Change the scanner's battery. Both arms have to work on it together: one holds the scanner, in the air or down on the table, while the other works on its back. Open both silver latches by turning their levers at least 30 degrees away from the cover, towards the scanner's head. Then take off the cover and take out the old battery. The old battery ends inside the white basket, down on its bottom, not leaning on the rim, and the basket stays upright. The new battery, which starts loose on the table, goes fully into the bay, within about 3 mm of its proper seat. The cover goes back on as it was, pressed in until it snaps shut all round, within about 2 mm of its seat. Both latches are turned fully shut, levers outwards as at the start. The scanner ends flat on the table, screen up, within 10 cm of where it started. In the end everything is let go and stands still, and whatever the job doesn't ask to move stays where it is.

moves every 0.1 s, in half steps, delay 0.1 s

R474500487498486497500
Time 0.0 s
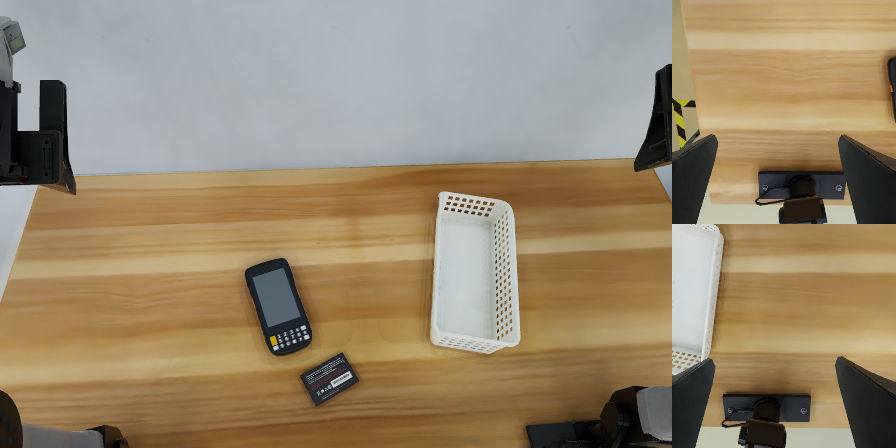C558 R607606345493588546600503509087 L422607330497588547600500507087

R444500473497470495500
R443500472497470495500
R440496467498466494500
R434490459500464493500
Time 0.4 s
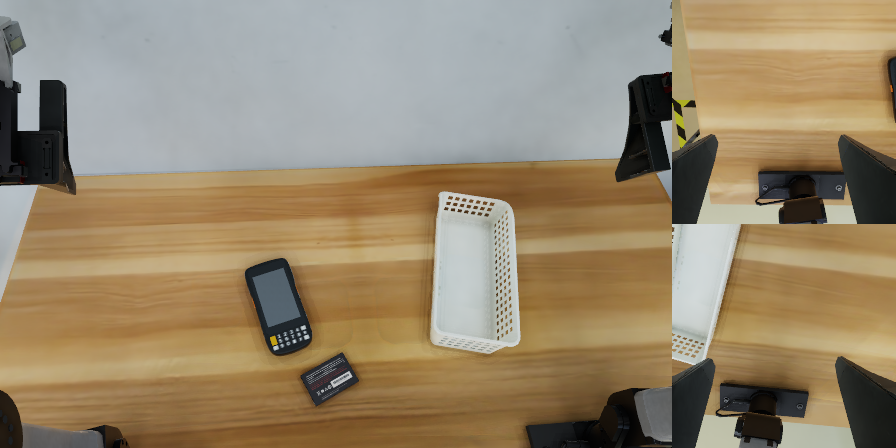C558 R600607343489590542598502522087 L422607330497588547600500507087

R443490464501468494500
R443494464501468494500
R438502461500464493500
R447504464500470493500
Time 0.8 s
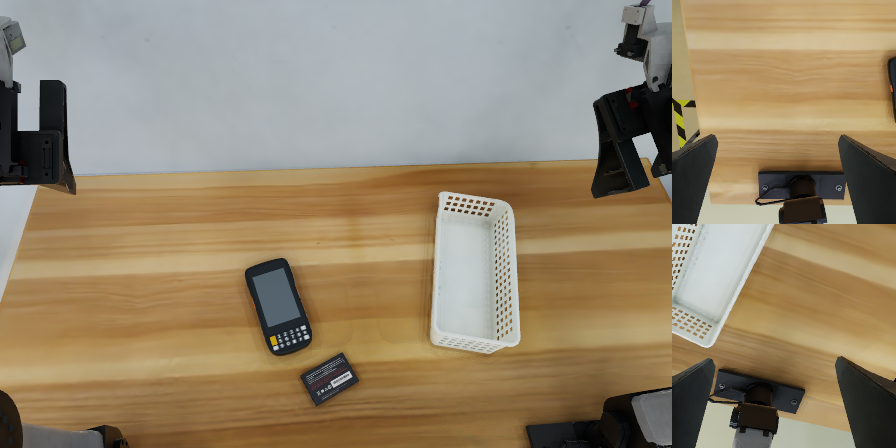C558 R589607338483591537592500540087 L422607330497588547600500507087

R449510463500470493500
R445516461499468491500
R450514467500470493500
R449520470500470493500
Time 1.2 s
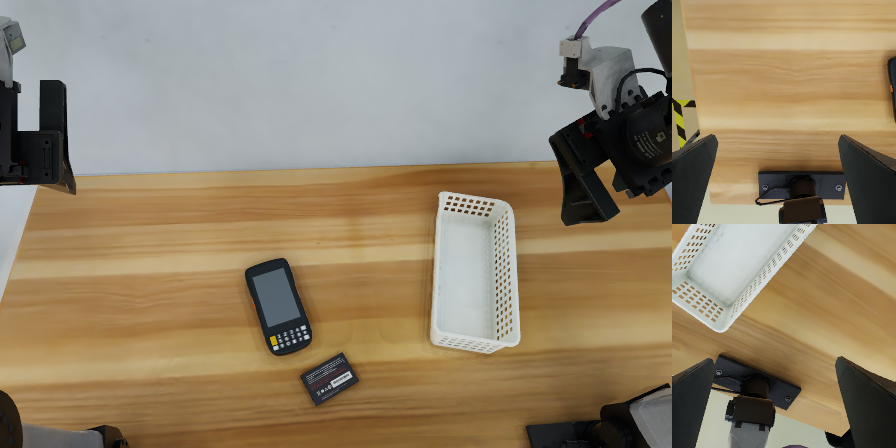C558 R578610332480593530582498558087 L422607330497588547600500507087

R448528471501468492500
R450528471503470493500
R450530471503470493500
R446532469503470493500
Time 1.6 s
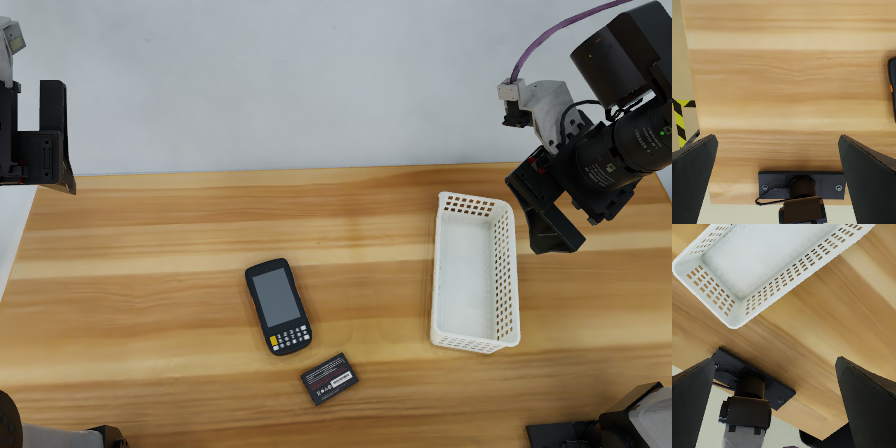C558 R569617327480595524570497571087 L422607330497588547600500507087

R449532470501470494500
R449536470500470493494
R446540472500468493494
R447540474499470491500
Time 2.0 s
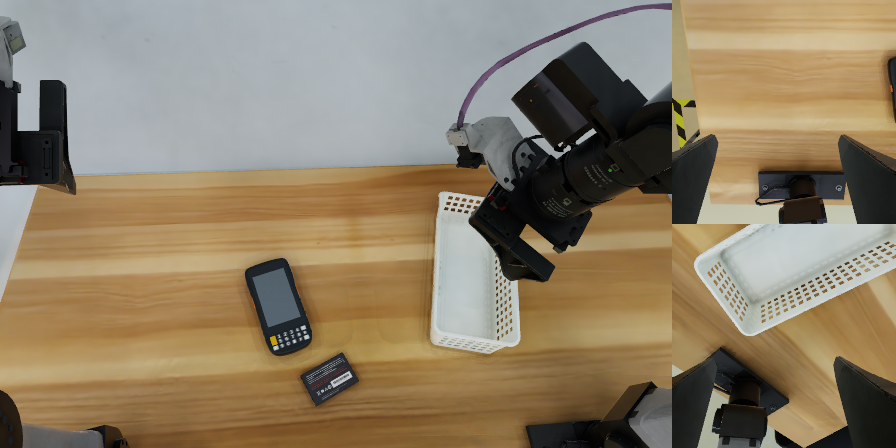C558 R562622323479596520558496581085 L422607330497588547600500507087

R445546475497468490500
R441550476497466490500
R445546475497468490500
R444548473497468490500
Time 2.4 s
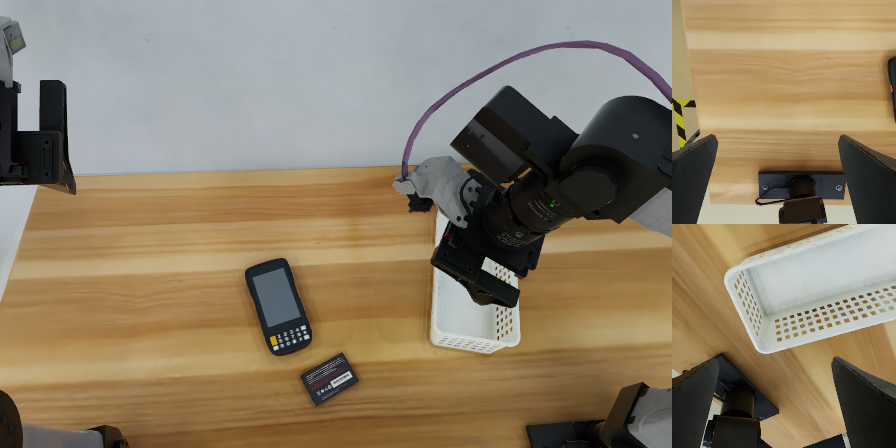C558 R551630317481597514540495592081 L422607330497588547600500507087

R442548473500466490500
R445546475500468490500
R446548472499466488500
R443550472499464488500
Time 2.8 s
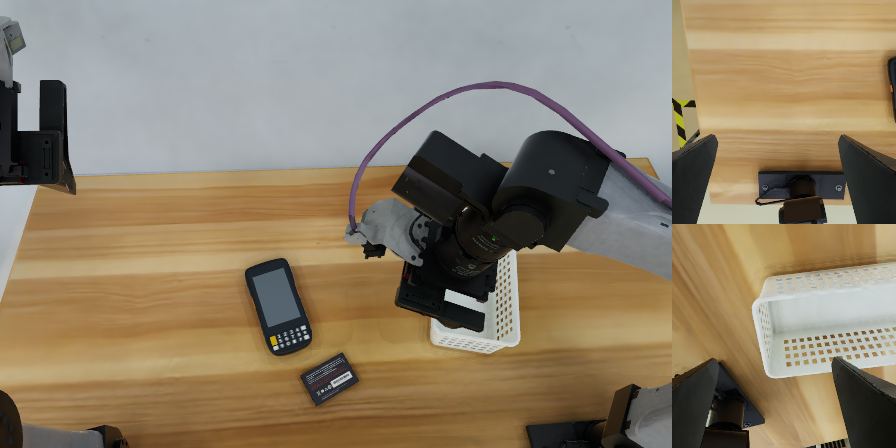C558 R542638313484598509522495597081 L422607330497588547600500507087

R444546473499466491500
R443546474499466491494
R437546474500464493494
R437540474500466493500
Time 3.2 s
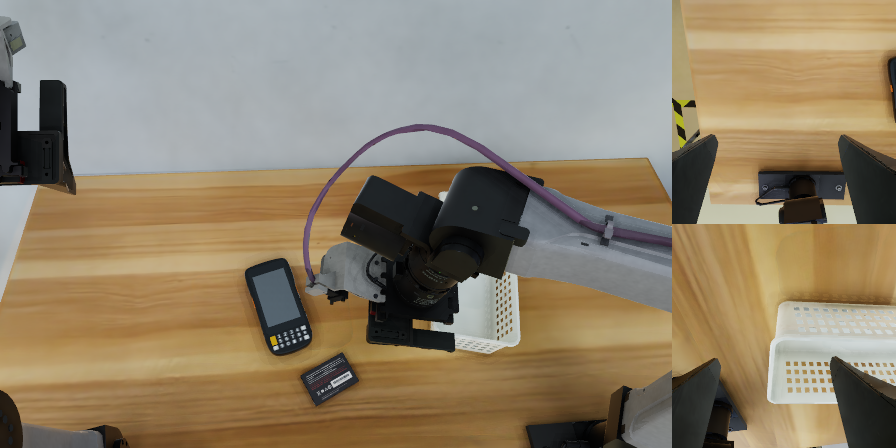C558 R534647308489599504504496600077 L422607330497588547600500507087

R431536475501464494500
R424532476502462499500
R425528477503464500500
R427532476502464499500
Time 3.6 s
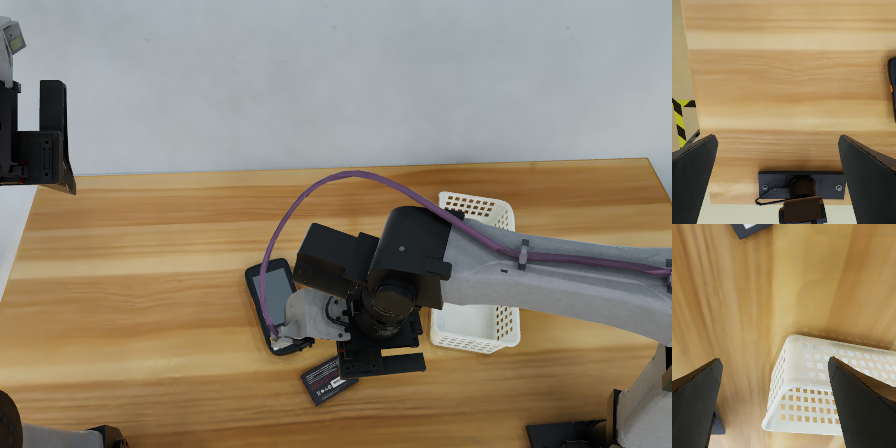C558 R525655303496600501485499599076 L422607330497588547600500507087

R424534476500462497500
R425534477502464499500
R431534475502464499500
R437530476502468499500
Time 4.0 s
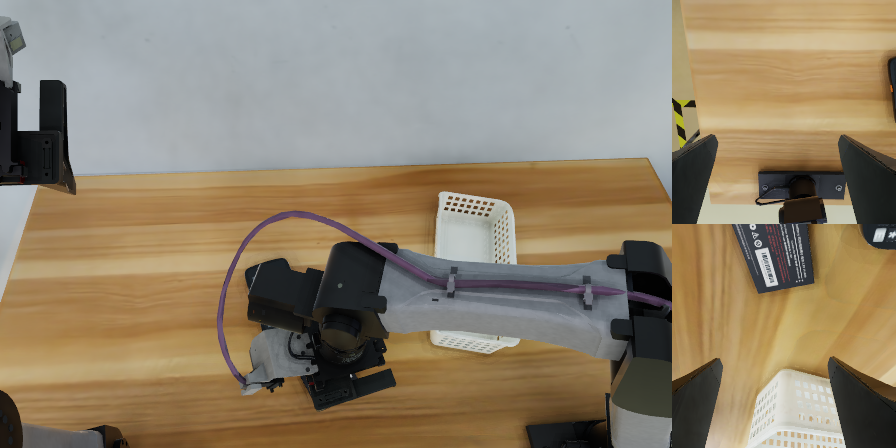C558 R516663299501600499467501595076 L422607330497588547600500507087

R440526481500470500500
R447522484500476500500
R463512489501482502500
R471512491501488502500
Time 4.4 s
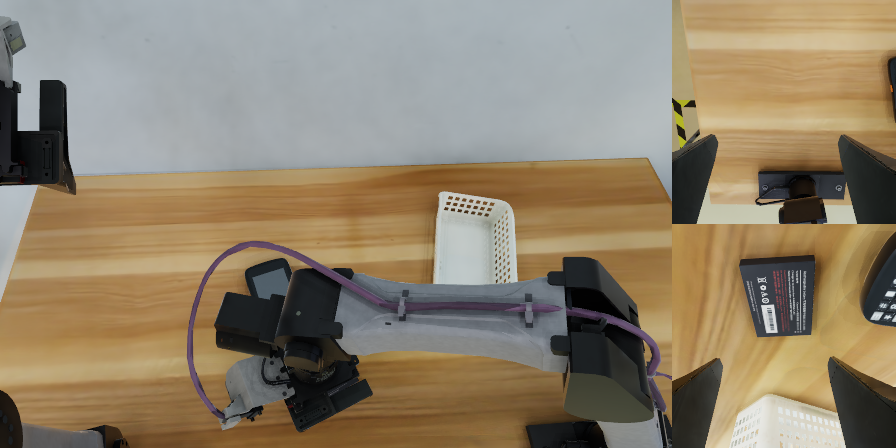C558 R508668296502600499455502589076 L422607330497588547600500507087

R477512492502492503495
R478516493502494503500
R481516494501494502500
R484518494501494502500
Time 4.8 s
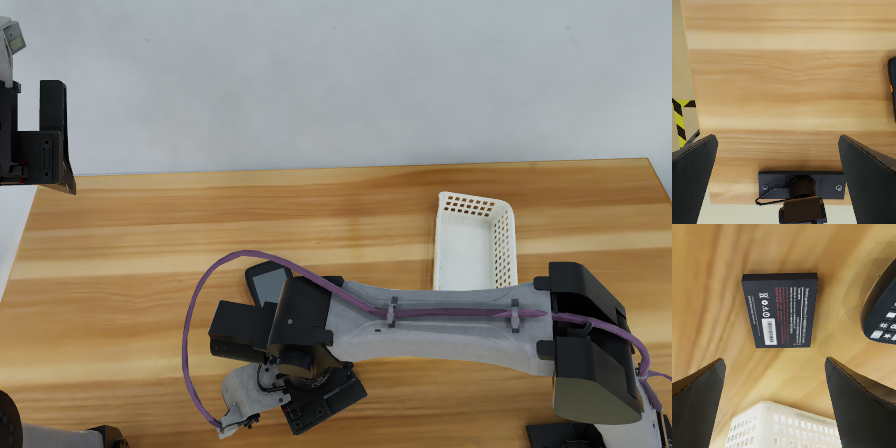C558 R507670296503600499452502588072 L422607330497588547600500507087

R485522493
R484522492
R491520491
R496518491
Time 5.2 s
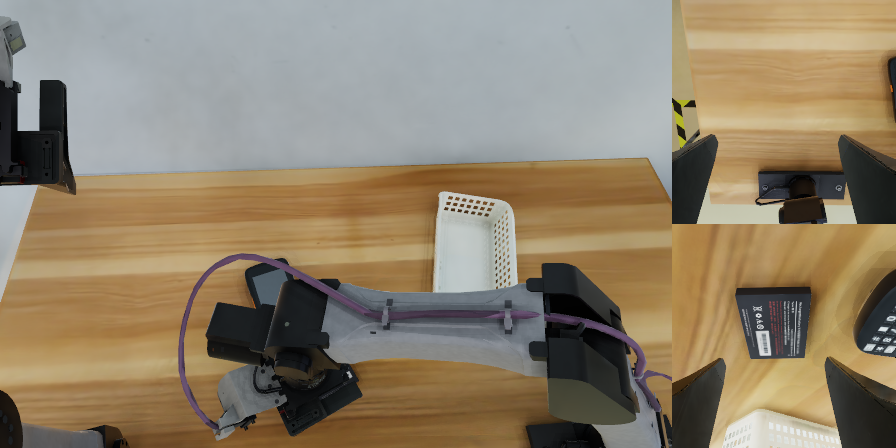C558 R505672296501600499451501587071 L422607330497588547600500507087

R497514492
R497514492
R497514492
R500512493
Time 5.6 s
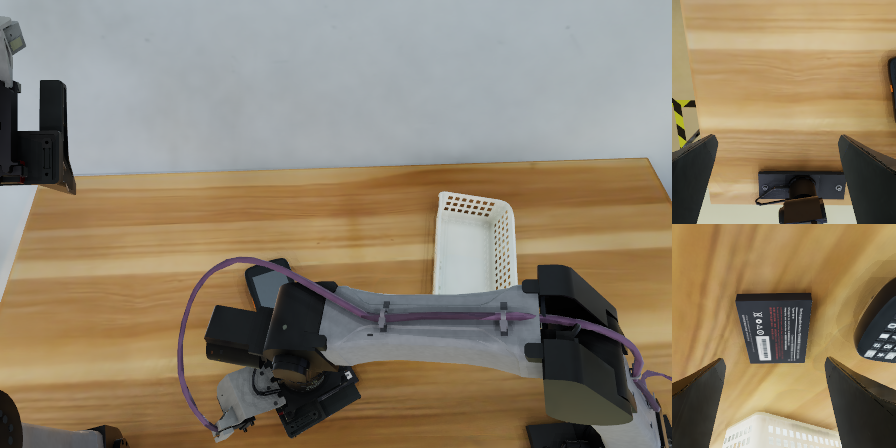C558 R505673296502600499451501587071 L422607330497588547600500507087

R500506497
hold
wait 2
R498508501500498500500
R500514503503498500500
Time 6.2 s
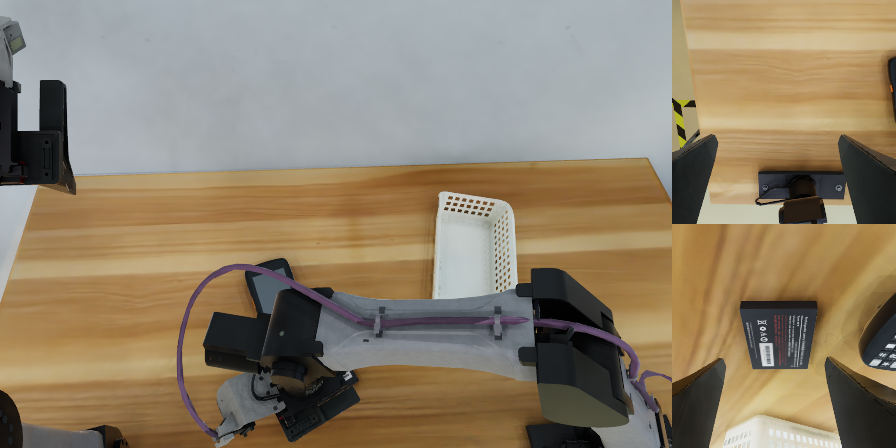C558 R505674295502600500450501587071 L422607330497588547600500507087

R501520504
R502518503502498499500
R501516502
R503516500
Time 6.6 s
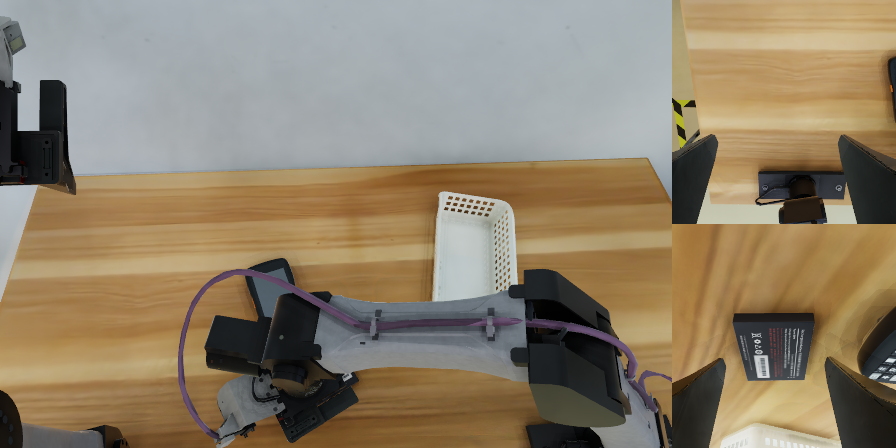C558 R504677296502600501449500586071 L422607330497588547600500507087

R502514499
R503510500
R502504499
hold
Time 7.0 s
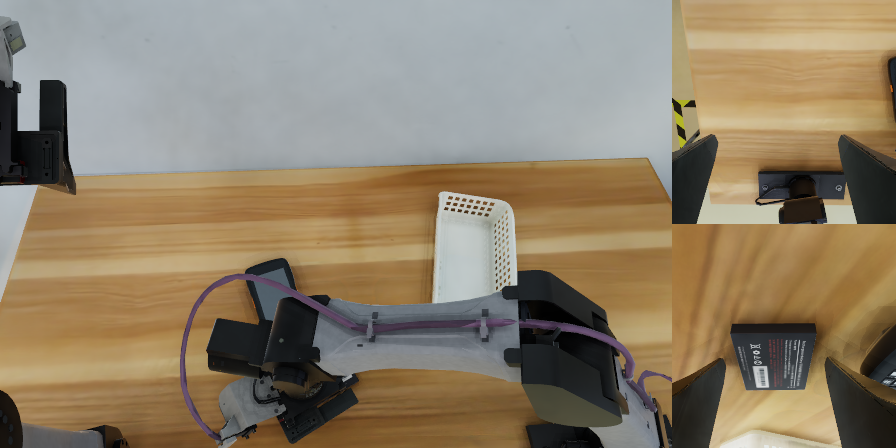C558 R505679296502600501449500586071 L422607330497588547600500507087

hold
hold
R500500500500500500460
R500500500500500500460
R500500500500500500460
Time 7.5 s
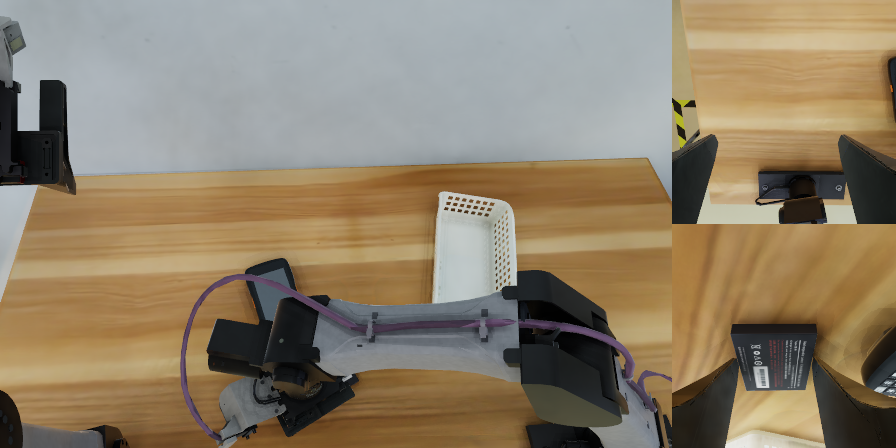C558 R505679296502600501449500586053 L422607330497588547600500507087

R500500500500500500460
R500500500500500500460
R500500500500500500460
R504482502500498500490
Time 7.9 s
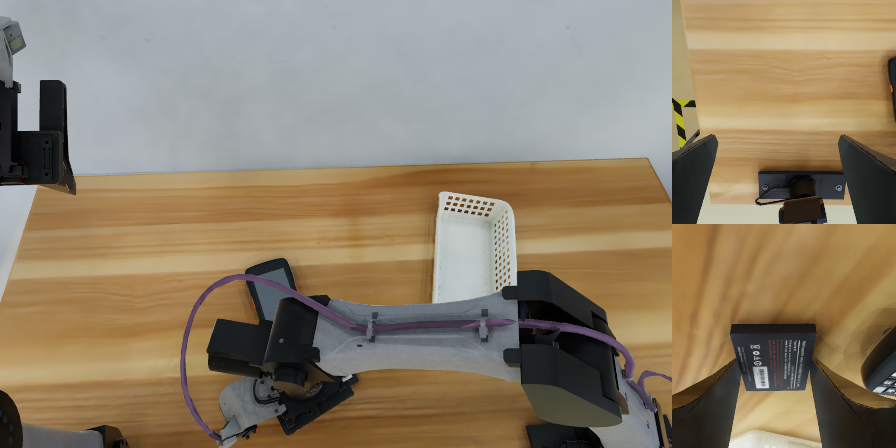C558 R505679296502600501449500586049 L422607330497588547600500507087

R508464504500496500490
R532458517501484502490
R552452532501472502490
R545452532501474504490
R542448546501470509490
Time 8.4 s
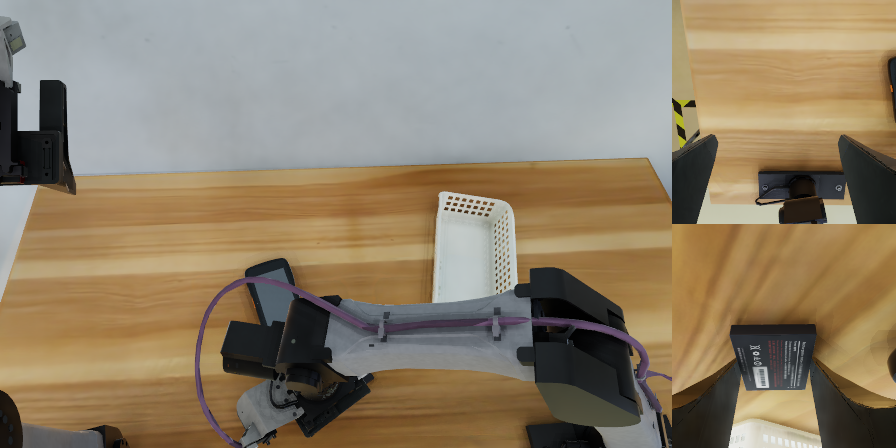C558 R512678296507600500441504581049 L422607330497588547600500507087

R547450552501464512490
R544452548501466512490
R530454560501460512490
R521458571500454510490
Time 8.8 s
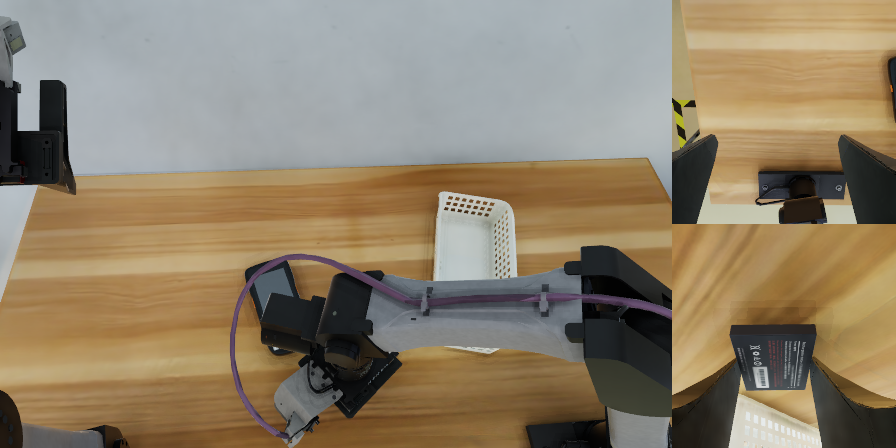C558 R521675303507600500430505571049 L422607330497588547600500507087

R506464584500448510490
R493466593500448510490
R484466575500456510490
R470466568501460512490
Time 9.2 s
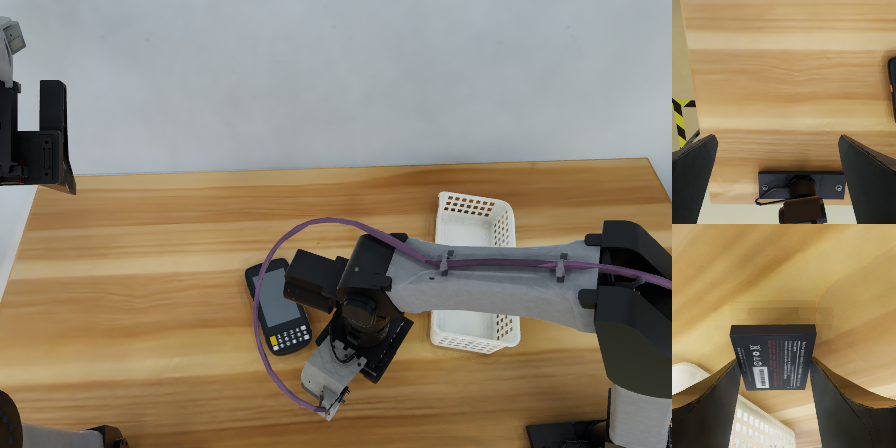C558 R524674315506600500416505554049 L422607330497588547600500507087

R468474562501466509490
R471482555499470506490
R476486549500474503490
R481484538501482504490
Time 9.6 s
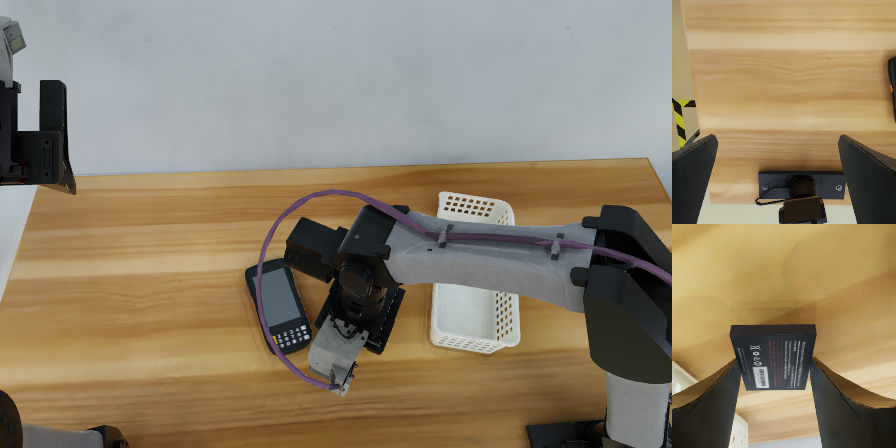C558 R520673324504600500408504539049 L422607330497588547600500507087

R482490527500488507490
R486494522500494507490
R487498519502496506490
R488502518
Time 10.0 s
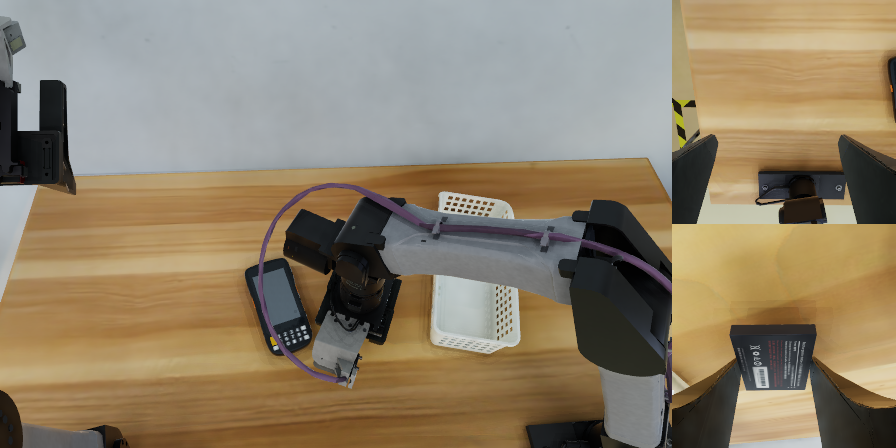C558 R520674326505600500405505532049 L422607330497588547600500507087

R490504517
R494506516500500503490
R498504514
R498500514
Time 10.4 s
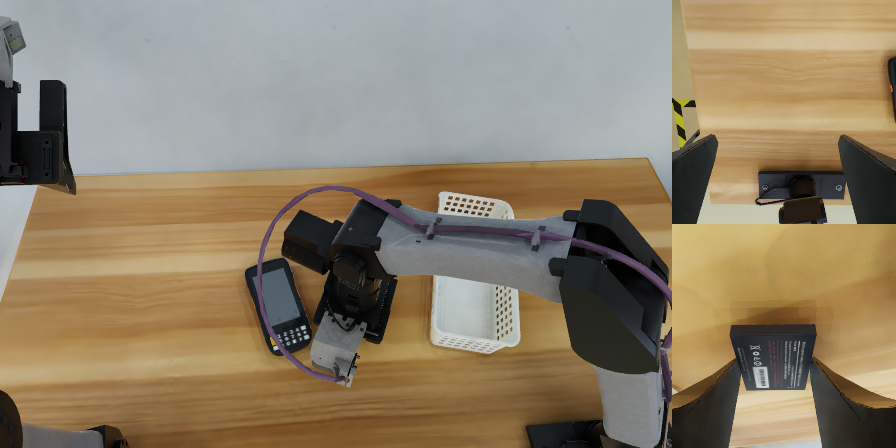C558 R518676327504600500405504531049 L422607330497588547600500507087

R496494512
R496492512
R496492512
R496492512
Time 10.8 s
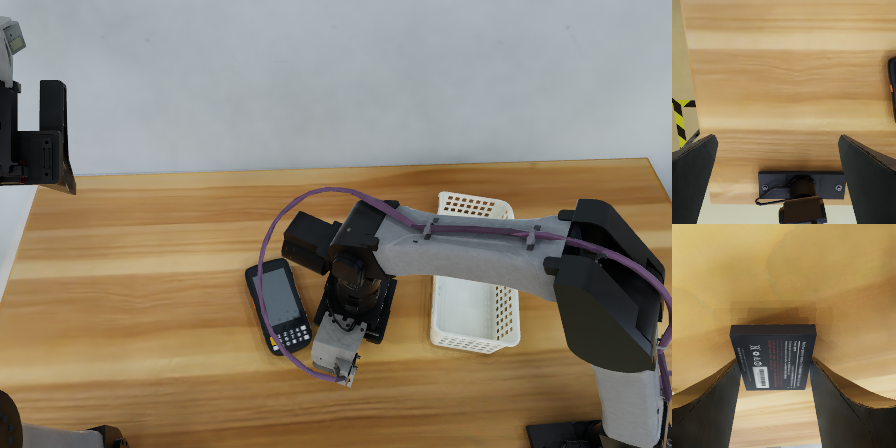C558 R519677327505600500405505530049 L422607330497588547600500507087

R494492509
R493492505
R492492503
R492492503
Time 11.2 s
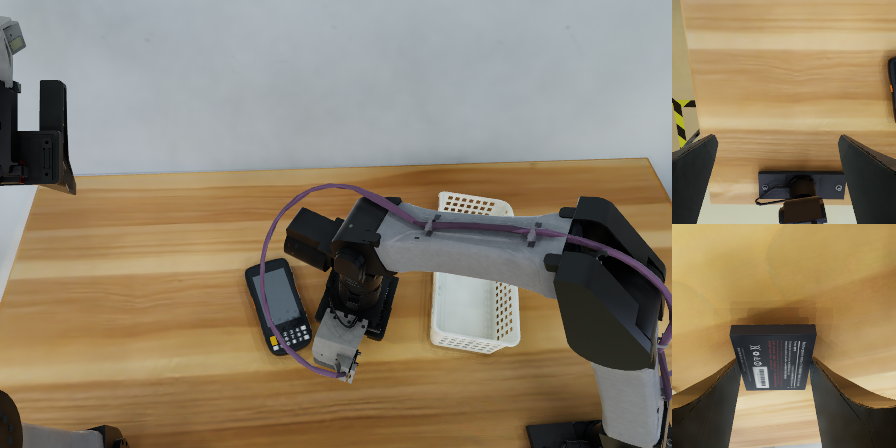C558 R519677328505600500405505531049 L422607330497588547600500507087

R492492503
R494494502
R497496500
hold
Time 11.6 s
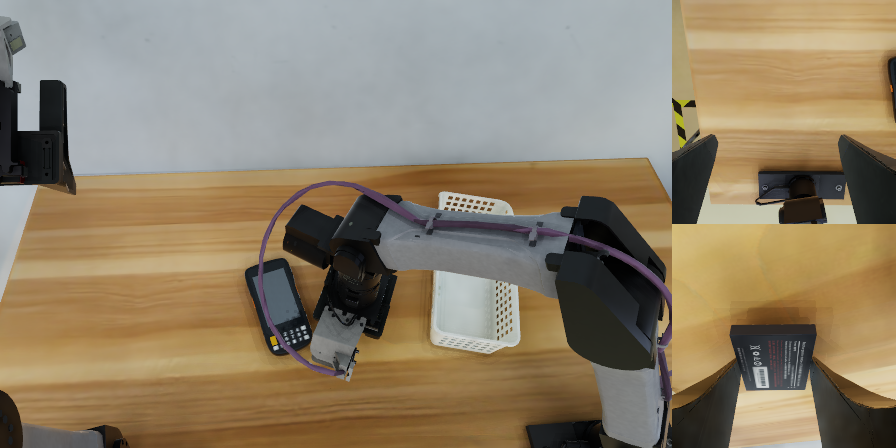C558 R518676329503600500405503531049 L422607330497588547600500507087

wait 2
R500504500
R500510500
R500516500
R503522498500500497490
R509524496
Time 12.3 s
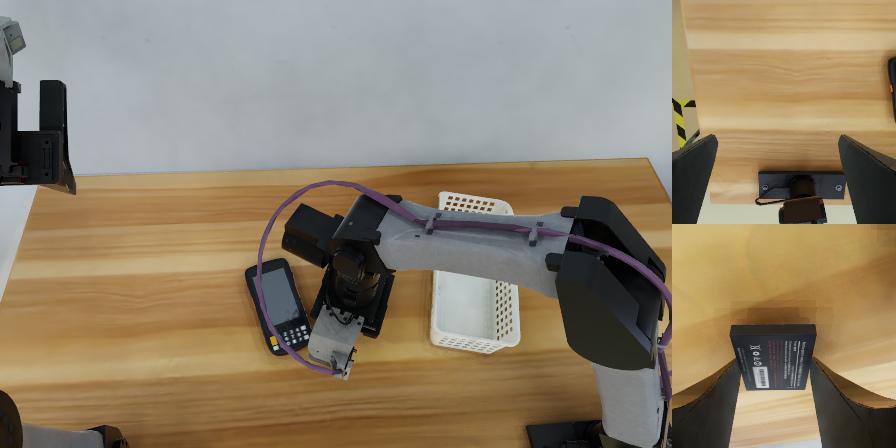C558 R517676329501600501405501531049 L422607330497588547600500507087

R513524494500500493490
R514524492499500491490
R517522493499500491490
R517522493499500491490
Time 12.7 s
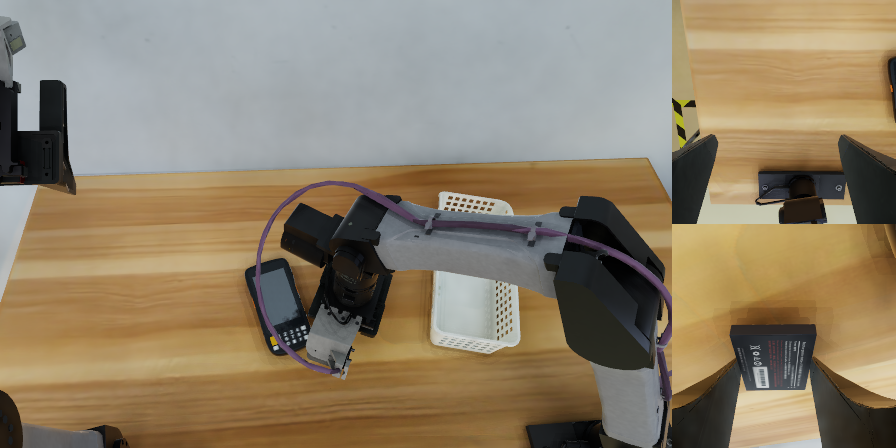C558 R516676330500600501405500531049 L422607330497588547600500507087

R515520494500500493490
R517518496500502493490
R514514495498502494490
R508506497
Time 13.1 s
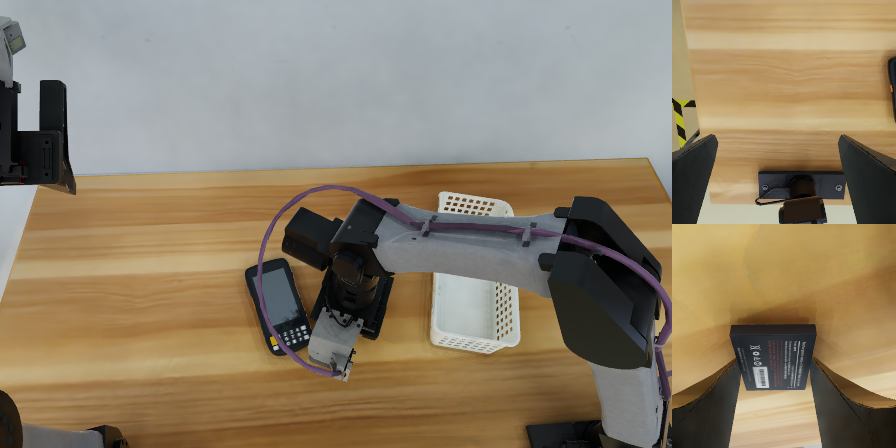C558 R517678329502600500405502531049 L422607330497588547600500507087

R506504498
R504502499
R506502498
R504502499
R503502500
hold
R502502499500500500523
R502502499500500500523
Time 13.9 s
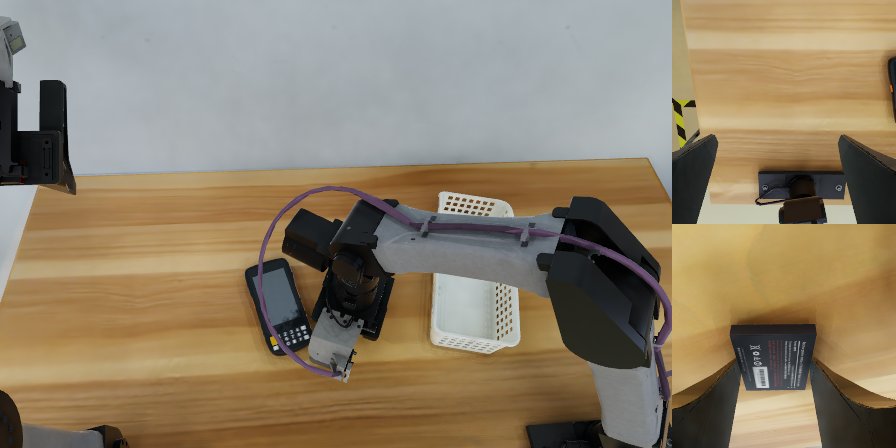C558 R518679329502600500405502532050 L422607330497588547600500507087

R502502499500500500520
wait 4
R498484501
R498470501
R497452502
R492432503
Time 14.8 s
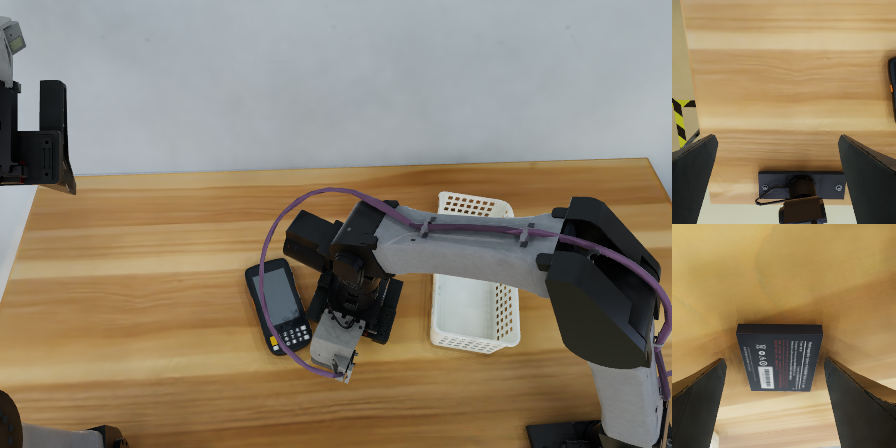C558 R519679329505600500405505532071 L422607330497588547600500507087

R481402508504498509500
R476378512505498514500
R475394513506540515500
R472418512510582517500
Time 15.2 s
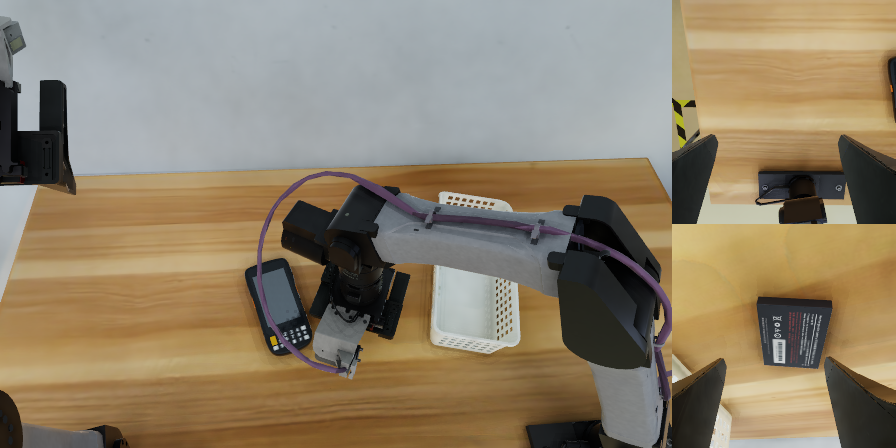C558 R521671328509600497406510533071 L422607330497588547600500507087

R479444508510616515500
R488466501506634508500
R496484498501642504500
R496490498501646504500
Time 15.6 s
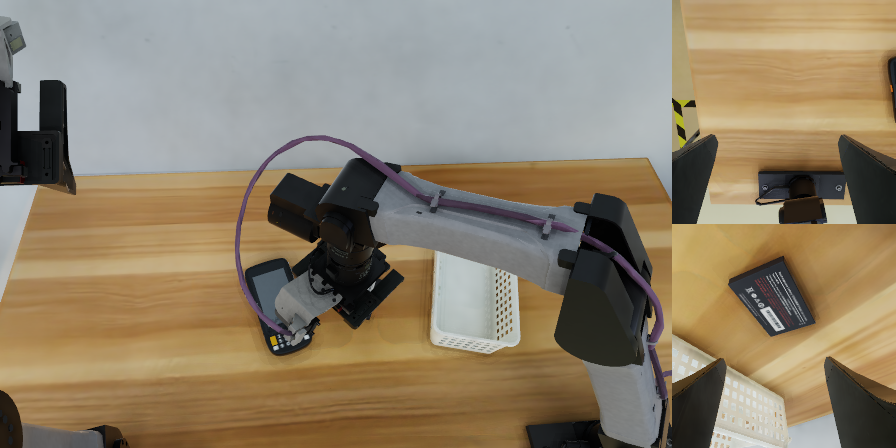C558 R518664329504600500434503575071 L422607330497588547600500507087

R495484496502648506500
R489480495503648505500
R488480494503648505500
R487484495503648505500
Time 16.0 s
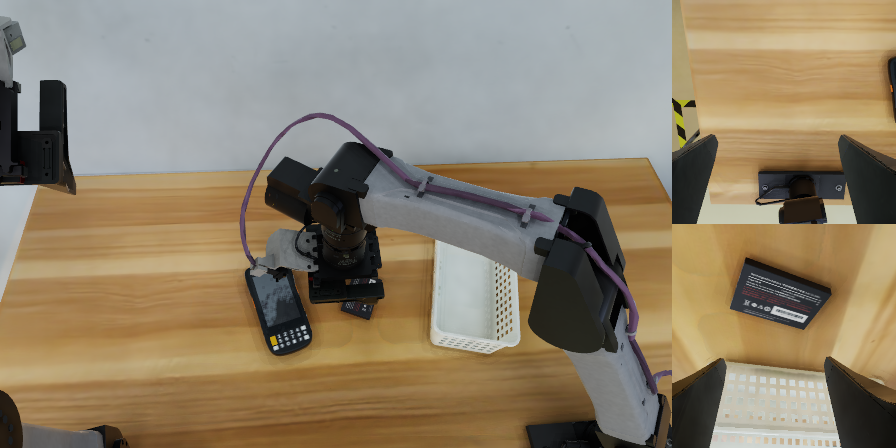C558 R519664330504600499501501600071 L422607330497588547600500507087

R487484495503648505500
R485482496503648505500
R483482497503648505500
R483482497503646505500
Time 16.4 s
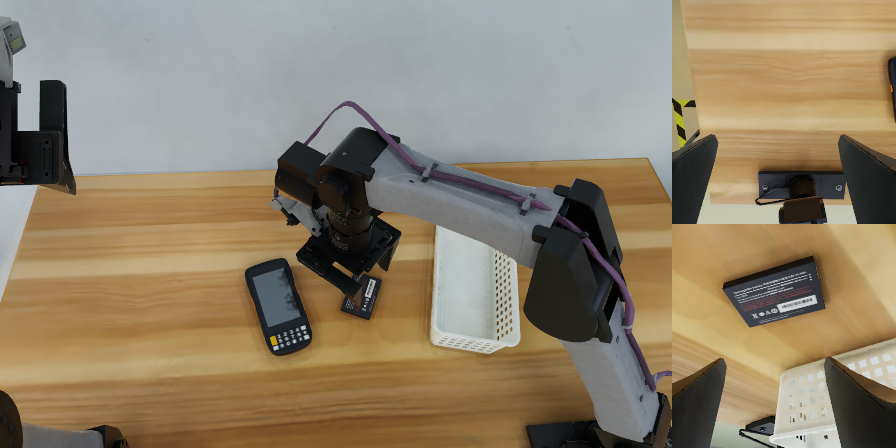C558 R519665329504600498567498574071 L422607330497588547600500507087

R458482493514602510500
R429478489526556513500
R430470491526524513500
R422466487531506512508
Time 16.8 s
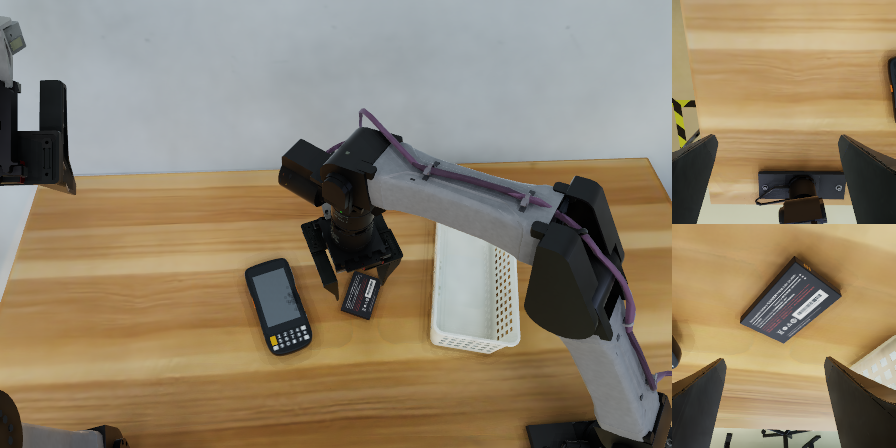C558 R515667328503600502594496534071 L422607330497588547600500507087

R411466499538500515508
R424472507535500515505
R425480502534498513505
R426484503534500513500
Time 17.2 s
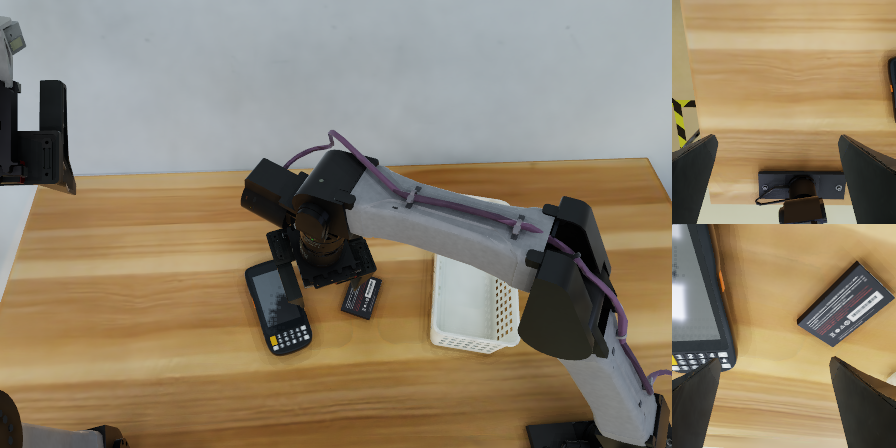C558 R504664325497599515594497534078 L422607330497588547600500507087

R431482507531500512500
R436482503528500512500
R440480506526500513500
R446482507524500513500
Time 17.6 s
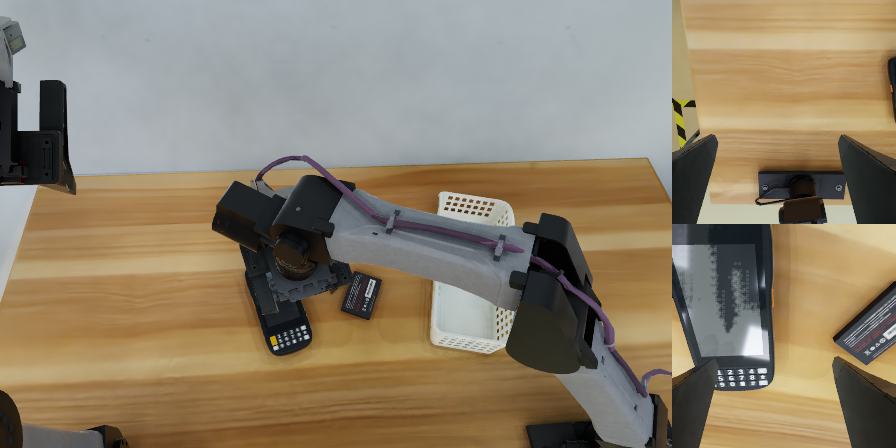C558 R495666324493596527593497536083 L422607330497588547600500507087

R452480505523500511500
R465478505516500508500
R473484507513500508500
R477488509510500507500
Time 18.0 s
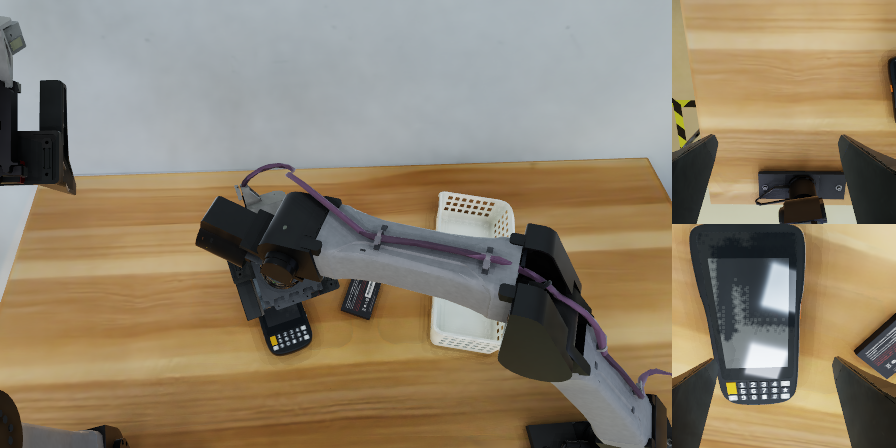C558 R489667324489593535593497536083 L422607330497588547600500507087

R482494506509500506500
R487502502508500504500
R490508500507500503500
R495510496
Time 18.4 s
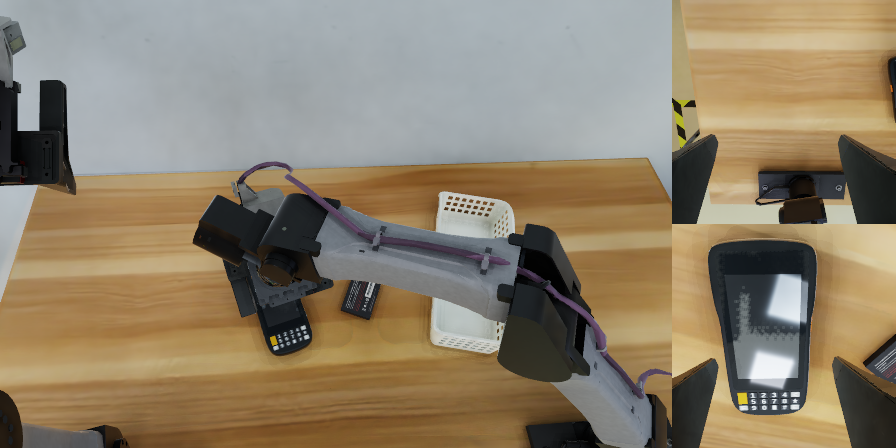C558 R487667326486592537593500536083 L422607330497588547600500507087

R495502496
R494498495
R495496496
R495496496
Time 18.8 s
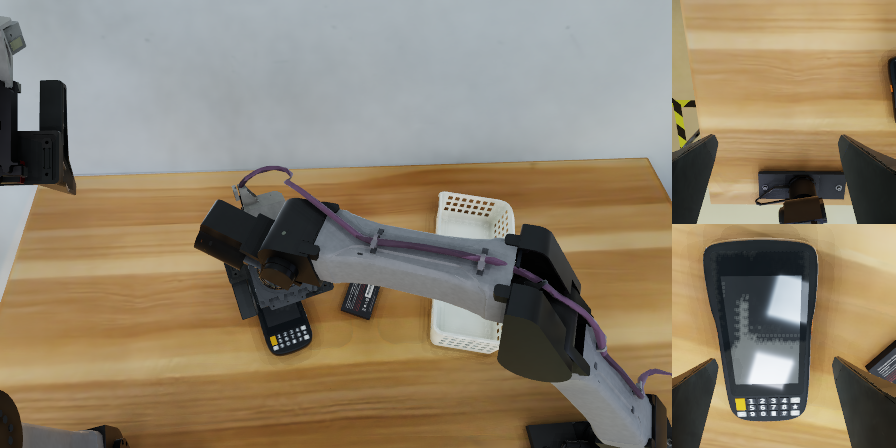C558 R487669326486592537593499536083 L422607330497588547600500507087

R495496496
R495494496
R495494496
R497494500
R498494501
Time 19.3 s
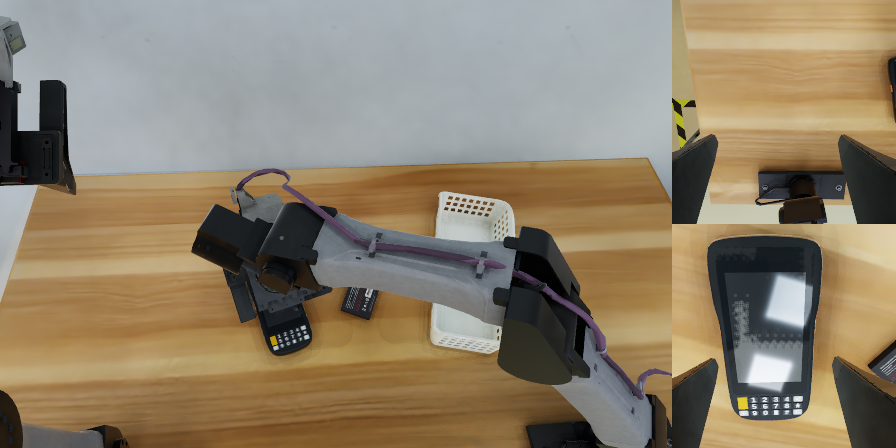C558 R486669325486591539593498536083 L422607330497588547600500507087

R498496504
R498496501
R498496501
R497496500
R498496501
R498496501
R498496501
R498496501
R498496501
R497510500501500502500
R494520499504500502500
